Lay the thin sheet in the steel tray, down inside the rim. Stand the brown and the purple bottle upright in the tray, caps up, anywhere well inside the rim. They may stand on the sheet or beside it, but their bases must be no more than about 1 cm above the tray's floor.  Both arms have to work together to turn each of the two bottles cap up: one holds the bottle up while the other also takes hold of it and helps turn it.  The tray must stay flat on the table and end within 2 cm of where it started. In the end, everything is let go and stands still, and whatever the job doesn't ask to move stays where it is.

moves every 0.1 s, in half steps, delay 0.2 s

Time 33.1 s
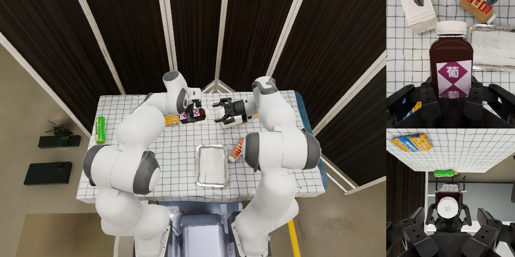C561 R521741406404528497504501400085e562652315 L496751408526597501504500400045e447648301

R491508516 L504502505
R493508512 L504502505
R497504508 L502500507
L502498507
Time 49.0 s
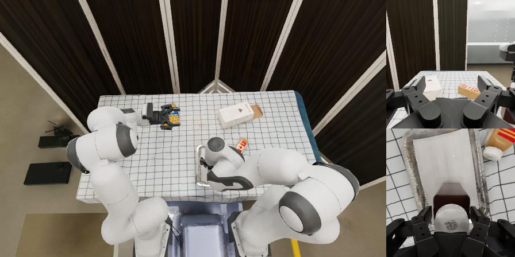C561 R521784347502600506597500474067e577645278 L479749408600500504504500400085e424661324

hold
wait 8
R501458498
R502418501
R512400511499504502500
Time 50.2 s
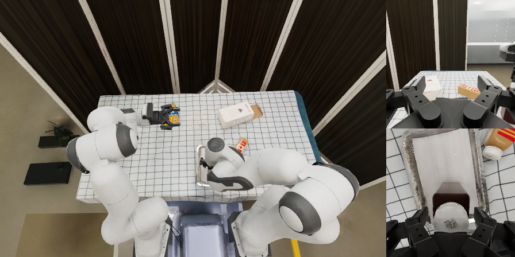C561 R521784347502600505597499475075e578645277 L479749408600500504504500400085e424661324

R520394523499508504500
R539428537498516506510
R557464548496520505510
R550490540495516504507
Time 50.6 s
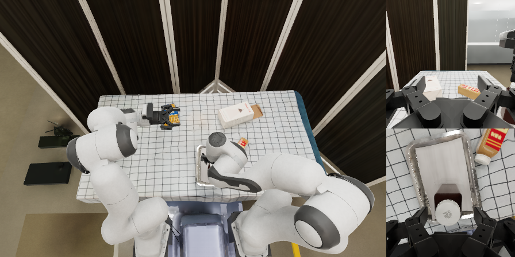C561 R523773349503600506596499472076e586647270 L479749408600500504504500400085e424661324

R552514544492514501500
R554526551492514501500
R559536562492514501500
R545532557494510501500
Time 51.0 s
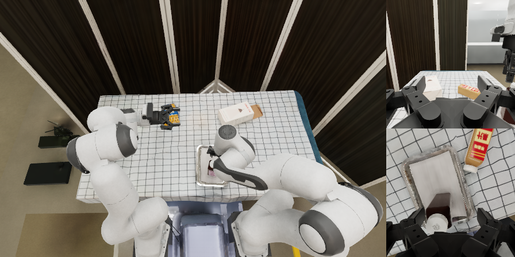C561 R531770354501600506593501463085e588648266 L479749408600500504504500400085e424661324

R549538562496510499500
R551540566496512499500
R559544575497514500500
R547538563497510500500
